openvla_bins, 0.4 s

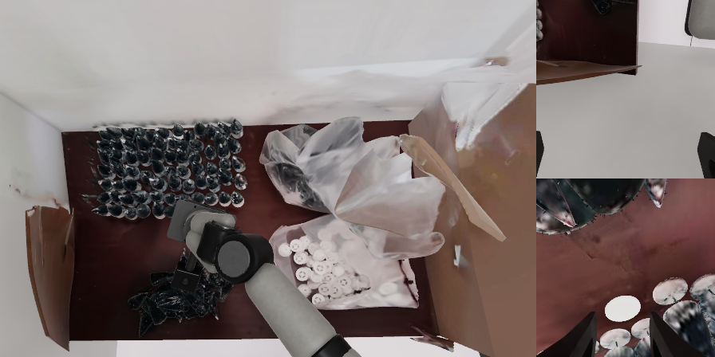R -120 75 824, -13 -6 99, -95 -29 -14, 31. L -295 292 473, 3 -8 100, -1 100 8, 89. Camera 846, -2 -20 -98

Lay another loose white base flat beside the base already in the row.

176 159 109 104 147 123 72 128 128 128 128 128 128 252
